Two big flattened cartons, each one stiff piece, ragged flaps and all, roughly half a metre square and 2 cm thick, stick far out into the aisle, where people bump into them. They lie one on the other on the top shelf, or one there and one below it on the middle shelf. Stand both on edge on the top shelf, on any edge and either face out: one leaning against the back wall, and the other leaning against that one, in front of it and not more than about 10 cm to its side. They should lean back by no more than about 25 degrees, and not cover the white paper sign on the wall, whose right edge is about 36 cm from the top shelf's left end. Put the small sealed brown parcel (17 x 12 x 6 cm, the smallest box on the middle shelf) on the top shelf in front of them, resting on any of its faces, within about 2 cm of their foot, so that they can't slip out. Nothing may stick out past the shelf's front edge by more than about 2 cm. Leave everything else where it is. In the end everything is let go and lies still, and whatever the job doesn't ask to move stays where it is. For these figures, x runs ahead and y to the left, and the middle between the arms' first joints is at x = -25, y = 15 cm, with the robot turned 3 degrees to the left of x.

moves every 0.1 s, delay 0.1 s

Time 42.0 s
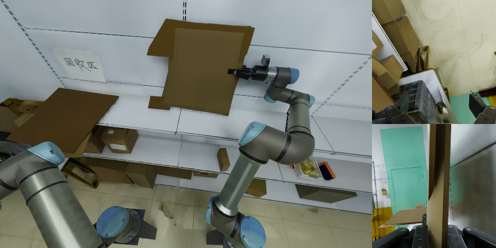C549 R559590419401499514514511598019 L336639299459588523454502411087

hold
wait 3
R500499500500500500514
R500499500500500500512
R500499500500500500512
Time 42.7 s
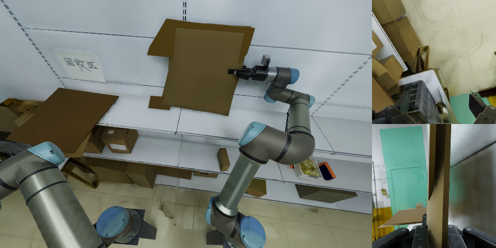C549 R559590419401499514514511598022 L336639299459588523454502411087

R500500500500500500506
hold
hold
hold
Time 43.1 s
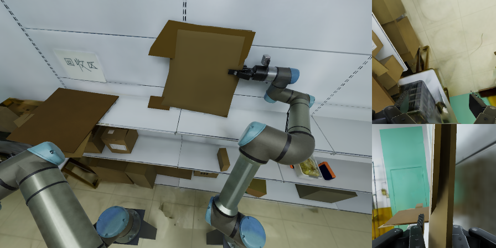C549 R559590419401499514514511598031 L336639299459588523454502411087

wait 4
R506500499
R512500499
R517500498
R517501499
